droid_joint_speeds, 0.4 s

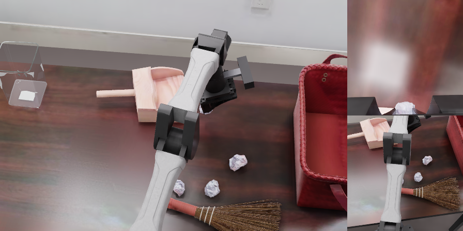R joints -31 155 162 -87 9 62, 449 -260 59, 7 -23 -97, -99 5 -8, 23. Camera -544 23 1196, 65 -13 -75, -19 -98 0

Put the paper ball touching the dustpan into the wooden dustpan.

[0.00, 0.05, 0.11, -0.06, 0.01, -0.01, 0.72]
